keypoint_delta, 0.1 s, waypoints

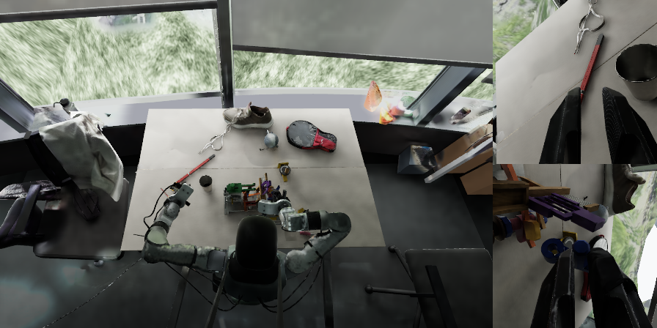R 139 959 364, -20 57 80, -1 -81 58, 11. L -229 998 413, 21 43 88, 77 48 -42, 15. Camera 1154, 2 89 46, 100 -2 0

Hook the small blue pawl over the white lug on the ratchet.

R489492498498498500493517487 L500500499502502500495498503
